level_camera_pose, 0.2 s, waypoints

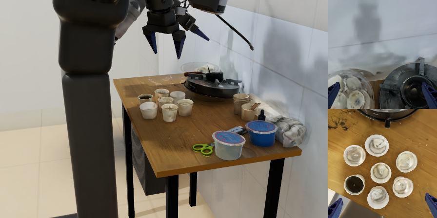R 10 298 1199, 18 96 20, 74 1 -68, 102. L 162 289 1454, 81 57 10, 12 1 -99, 103. Camera 512, 0 39 92, 100 0 0
R502575550518596520574501432102 L540572614581557510512501401103

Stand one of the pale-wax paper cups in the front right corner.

R512586546524595519564499423089
